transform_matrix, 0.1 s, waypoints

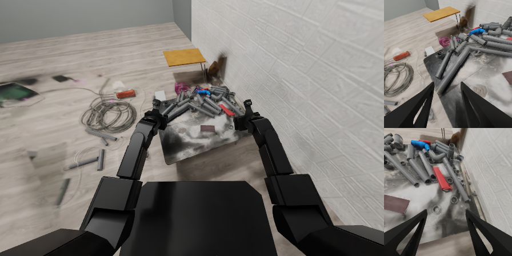R 595 -245 105, 71 3 -70, 17 -98 13, 76. L 605 181 125, 81 -13 -57, -23 -97 -11, 51. Base. Camera 219 24 640, 52 -1 -86, -1 -100 0
right matrix: 0.682 0.168 0.711 0.595 0.209 -0.977 0.031 -0.245 0.700 0.128 -0.702 0.105; gripper: 0.076
left matrix: 0.535 -0.229 0.813 0.605 -0.224 -0.967 -0.125 0.181 0.815 -0.115 -0.568 0.125; gripper: 0.051
base: 0.000 0.000 0.000

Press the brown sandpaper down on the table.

right matrix: 0.701 0.262 0.663 0.595 0.271 -0.958 0.093 -0.233 0.660 0.115 -0.743 0.109; gripper: 0.068
left matrix: 0.538 -0.346 0.768 0.595 -0.281 -0.933 -0.223 0.141 0.794 -0.096 -0.600 0.115; gripper: 0.035
base: -0.001 0.000 -0.001
